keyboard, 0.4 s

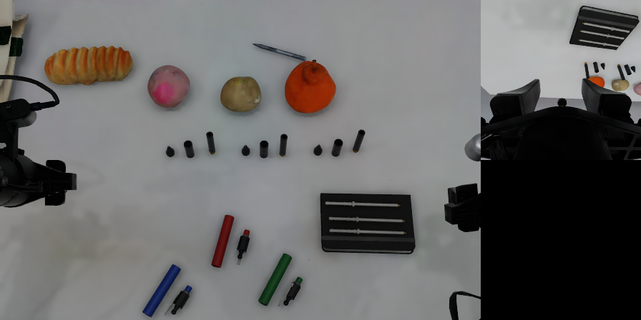R 284 653 268, -8 83 55, -99 0 -14, 59. L -286 670 295, 0 93 38, -100 0 1, 60. Camera 841, -2 90 44, 100 3 0

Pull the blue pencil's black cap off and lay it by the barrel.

L> f1
